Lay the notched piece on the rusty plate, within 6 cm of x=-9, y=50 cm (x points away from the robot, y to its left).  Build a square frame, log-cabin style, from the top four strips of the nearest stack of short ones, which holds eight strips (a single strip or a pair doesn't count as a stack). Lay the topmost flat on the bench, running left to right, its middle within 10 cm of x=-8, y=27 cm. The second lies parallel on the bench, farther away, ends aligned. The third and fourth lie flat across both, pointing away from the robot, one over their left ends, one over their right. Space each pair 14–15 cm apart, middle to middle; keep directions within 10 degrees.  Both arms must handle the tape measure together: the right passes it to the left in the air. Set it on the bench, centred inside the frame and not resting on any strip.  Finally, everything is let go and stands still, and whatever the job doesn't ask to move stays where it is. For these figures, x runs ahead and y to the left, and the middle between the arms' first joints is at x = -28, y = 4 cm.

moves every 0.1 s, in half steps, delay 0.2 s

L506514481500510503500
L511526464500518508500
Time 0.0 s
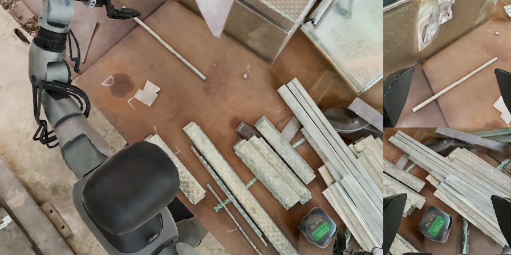C580 R587717233524561576594505467082e535704193 L472720362579559516524494403082e428711314

L520542434503534514500
L525552414505544518500
L520564396508554524492e467516474
L514566391511558526492e464506474
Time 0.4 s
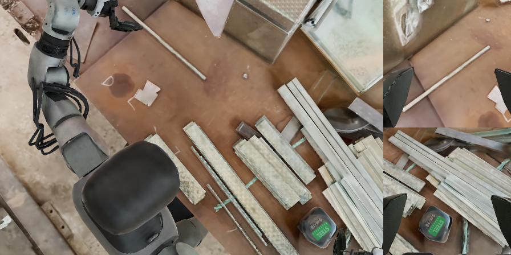C580 R587717233524561576594505467082e535704193 L475729352575566501508493401082e425714312

L506562391512564525500
L501554400515564522500
L488560413518564525500
L482562426519564526500e481482485
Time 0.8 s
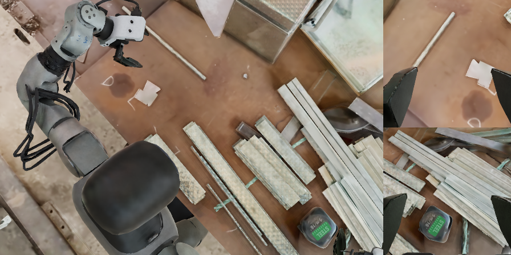C580 R587717233524561576594505467082e535704193 L475742332558579480473496404075e420716308

L490576447512544517500e484488488
L504586463506522505500
L515572478501506496500
L508558488
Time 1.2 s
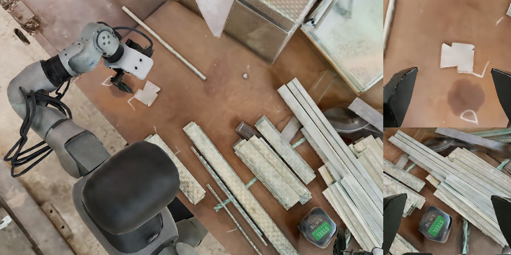C580 R587717233524561576594505467082e535704193 L473755322541587473447499415075e417715306

L503532497
L500516500
L499506501
hold
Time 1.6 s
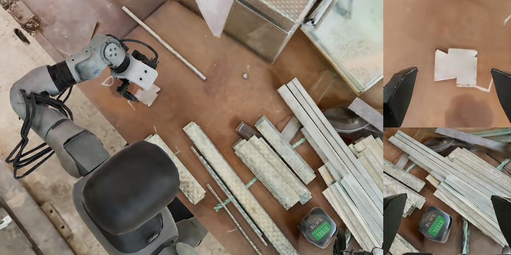C580 R587717233524561576594505467082e535704193 L474762320541587473446499416075e417718305

hold
hold
hold
hold
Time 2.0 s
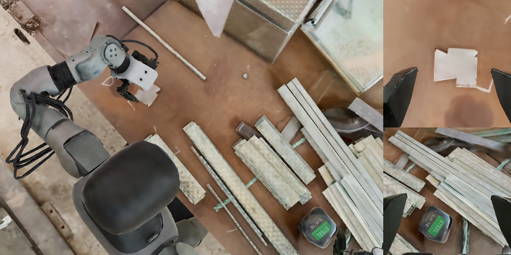C580 R587717233524561576594505467082e535704193 L474762320542587473447499415075e417718305

hold
L499506499
L500510497
L501510496
L500512494
L501514496
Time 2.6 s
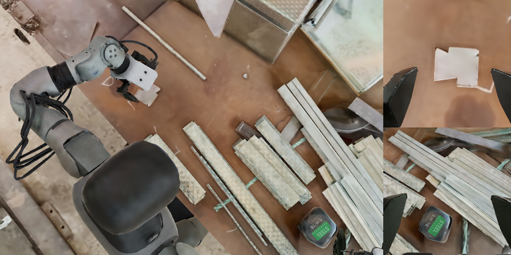C580 R587717233524561576594505467082e535704193 L474763320542587473447499415075e417719305

L501512496
L501512496
L500514494500502500500
L501510496
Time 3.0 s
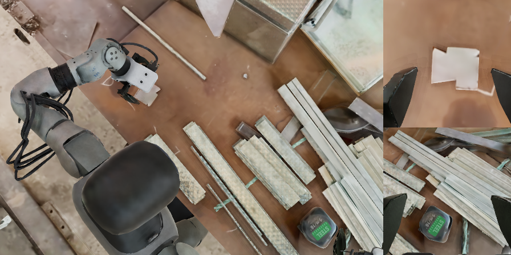C580 R587717233524561576594505467082e535704193 L474766320542587473447499415075e417719305

L500510497
L501510499
L501510499
L501510499
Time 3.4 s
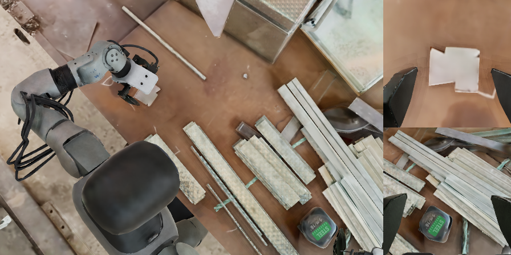C580 R587717233524561576594505467082e535704193 L474767319542587473447500415075e417720304

L500512497
L500512497
L500510497
L501510499
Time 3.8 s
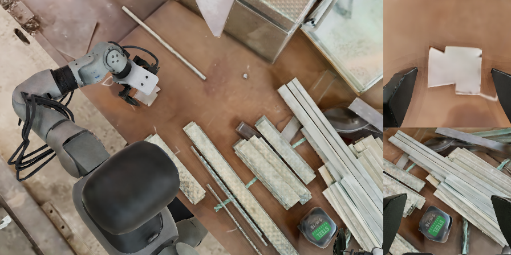C580 R587717233524561576594505467082e535704193 L474769319542587473447500415075e417721304

L500510500
L500500500
L500500500500500500500
hold
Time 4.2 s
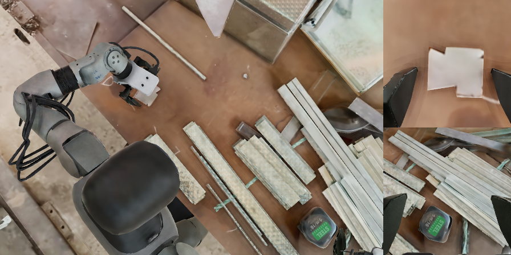C580 R587717233524561576594505467082e535704193 L475770319542586473446500416075e418722304

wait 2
L500502500
L500502500500500500469
L500502500500500500469
L500502500500500500482
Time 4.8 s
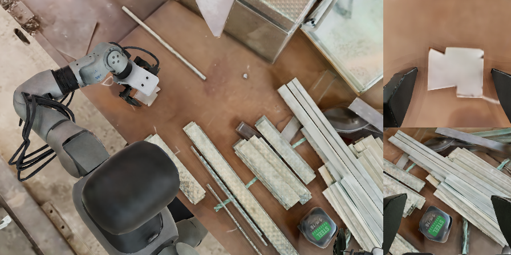C580 R587717233524561576594505467082e535704193 L475770319542586473446500416061e418722304

L499502499500500500491
L499502499500500500492
L499502499500500500492
L500494500
L500484500
L499462499
L501442499
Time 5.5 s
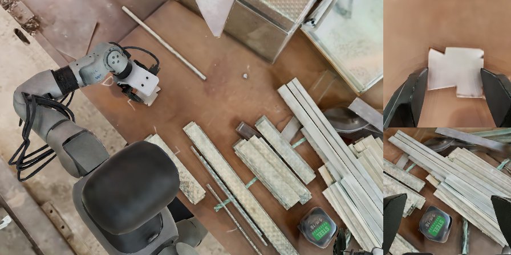C580 R587717233524561576594505467082e535704193 L474770319542587474447500415052e417721304

L506454497
L507474498
L504490496
L503492497
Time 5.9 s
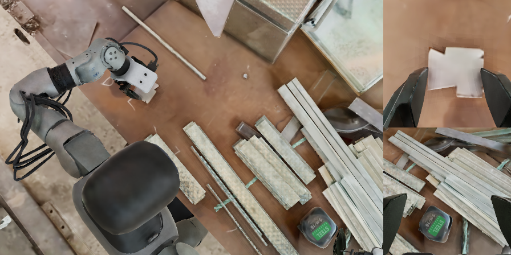C580 R587717233524561576594505467082e535704193 L474764320542587474447501415052e417719304

L503494497
L503494497
L503496497
L501496499
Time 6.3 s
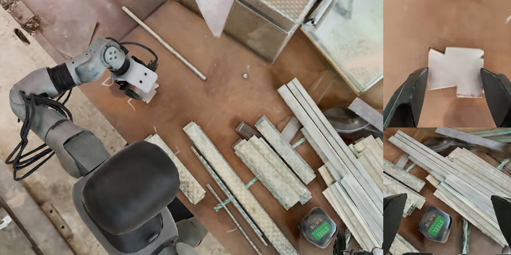C580 R587717233524561576594505467082e535704193 L474763319542587474446500416052e417719304

hold
hold
hold
hold
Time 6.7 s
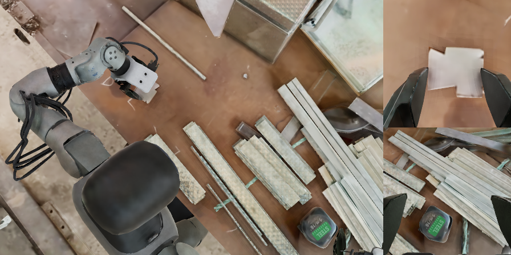C580 R587717233524561576594505467082e535704193 L475762319543587474446501416052e417718304

L489494515499488501490
L478486529499474501490
L459478552501452501490
L447472568501438501490
L437478583503428500490
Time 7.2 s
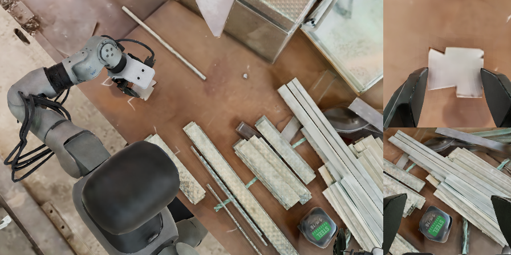C580 R587717233524561576594505467082e535704193 L471761323544587478457499410052e415718303

L431484589501422499490
L424494588501420499490
L418498588501420499490
L415500585500420500490
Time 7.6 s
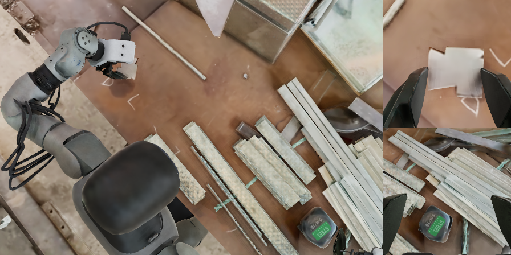C580 R587717233524561576594505467082e535704193 L460758337550587500500500400052e412719299

L412502582500418503490
L414502578500418503490
L412504574500418503490
L416520567497422503490
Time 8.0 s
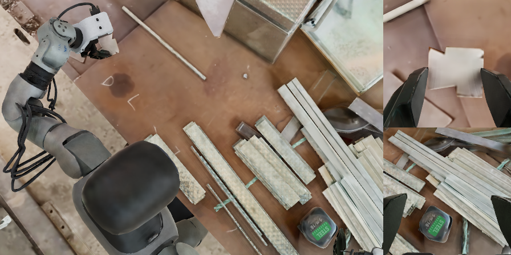C580 R587717233524561576594505467082e535704193 L446757351546586523545499411052e413721299

L417534560496426504490
L434552542496444507490
L447564525495458509490
L466552510496478507490
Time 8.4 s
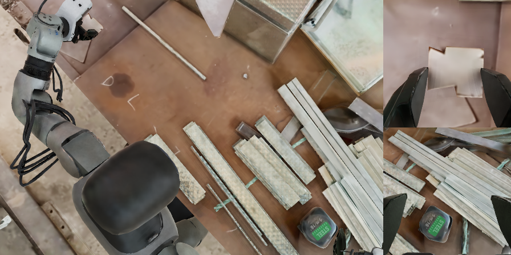C580 R587717233524561576594505467082e535704193 L435761363534585540578498438052e417724302

L477534504499490507490
L486524501499498507490
L492522500
L493516499
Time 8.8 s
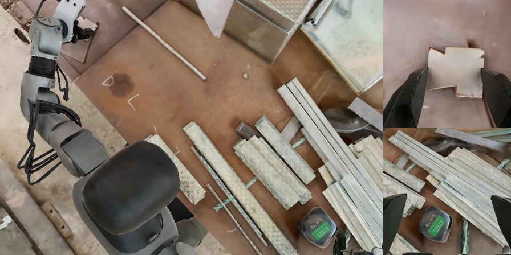C580 R587717233524561576594505467082e535704193 L431768364529587541584498446052e419727303

L493510499
L493506499
L493504499
L494504500
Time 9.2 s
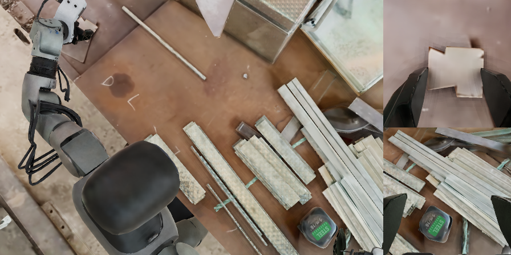C580 R587717233524561576594505467082e535704193 L431769364528587541584498446052e419727303

L494504500
L496504499
hold
hold
hold
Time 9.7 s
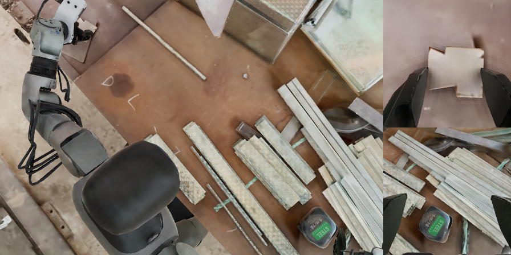C580 R587717233524561576594505467082e535704193 L431770364527587541584500446052e419728303

hold
L500500500500500500520
L500500500500500500520
L500500500500500500513
hold
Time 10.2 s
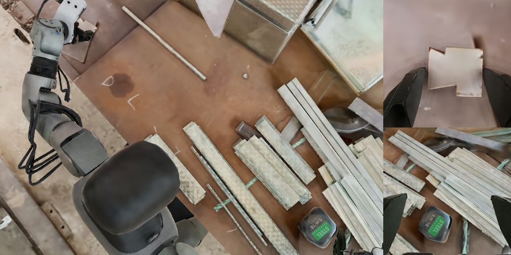C580 R587717233524561576594505467082e535704193 L431770364527587541584500446070e419728303

hold
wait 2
L505480494500504500500
L511462488501508499500
L537444463501532496500
